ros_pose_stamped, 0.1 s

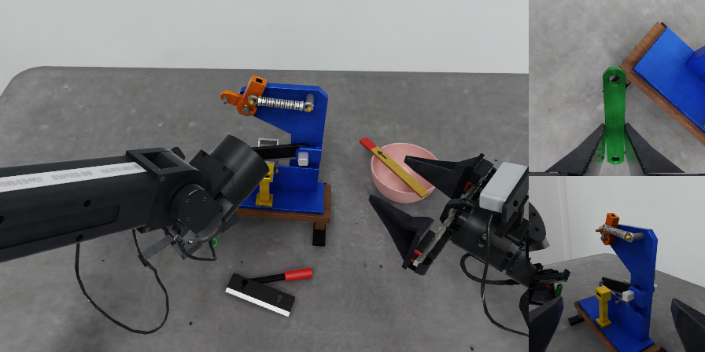R 319 -165 212, 66 75 0, 75 -66 -1, 80. L 352 81 85, 53 11 -84, 53 -81 23, 14. Camera -39 -9 618, 67 0 -74, 0 -100 0
right_pose: {position: {x: 0.3192, y: -0.1647, z: 0.2125}, orientation: {x: -0.644, y: -0.288, z: -0.643, w: 0.297}}
right_gripper: {position: 0.0795}
left_pose: {position: {x: 0.3516, y: 0.0810, z: 0.0853}, orientation: {x: 0.910, y: 0.303, z: 0.281, w: 0.034}}
left_gripper: {position: 0.0138}

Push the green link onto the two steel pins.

right_pose: {position: {x: 0.3192, y: -0.1646, z: 0.2125}, orientation: {x: -0.645, y: -0.288, z: -0.643, w: 0.298}}
right_gripper: {position: 0.0801}
left_pose: {position: {x: 0.3796, y: 0.0623, z: 0.1203}, orientation: {x: 0.851, y: 0.155, z: 0.499, w: 0.044}}
left_gripper: {position: 0.0000}
